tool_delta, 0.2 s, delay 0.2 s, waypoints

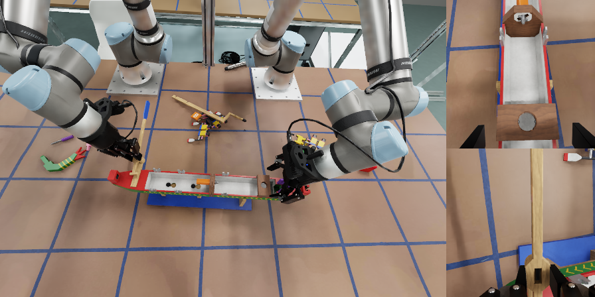R -252 561 280, 34 94 -1, 94 -34 -4, 26. L 182 553 199, -50 86 2, 4 0 100, 85. Camera 706, 6 86 50, 100 -6 0

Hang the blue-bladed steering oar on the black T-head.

R500500504499493500475 L500500500500500501501
